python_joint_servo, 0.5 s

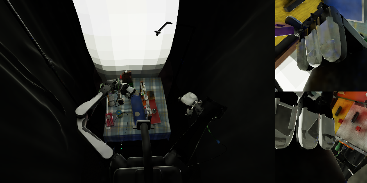R joints -95 -23 50 9 72 -40, 362 -324 124, -6 46 -89, -94 -33 -11, 85, tips 37 131 72, 41 19 87, 26 79 3, 39 82 -12, 57 74 -22. L joints 12 -78 92 -20 46 -7, 474 12 134, -19 -98 -5, 49 -5 -87, 27, tips 23 -99 80, 24 -50 85, 19 -76 14, 35 -76 4, 52 -75 -7. Camera -126 46 1162, 52 -3 -85, -4 -100 1
right.servo_j([-1.664, -0.400, 0.876, 0.153, 1.264, -0.706])
right.gripper.move(0.085)
right.move_thumb(0.037, 0.131, 0.072)
right.move_index(0.041, 0.019, 0.087)
right.move_middle(0.026, 0.079, 0.003)
right.move_ring(0.039, 0.082, -0.012)
right.move_little(0.057, 0.074, -0.022)
left.servo_j([0.203, -1.363, 1.613, -0.341, 0.799, -0.128])
left.gripper.move(0.027)
left.move_thumb(0.023, -0.099, 0.080)
left.move_index(0.024, -0.050, 0.085)
left.move_middle(0.019, -0.076, 0.014)
left.move_ring(0.035, -0.076, 0.004)
left.move_little(0.052, -0.075, -0.007)

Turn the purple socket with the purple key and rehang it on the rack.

right.gripper.move(0.088)
left.servo_j([0.218, -1.257, 1.499, -0.270, 0.699, -0.113])
left.gripper.move(0.004)
left.move_index(0.024, -0.049, 0.085)
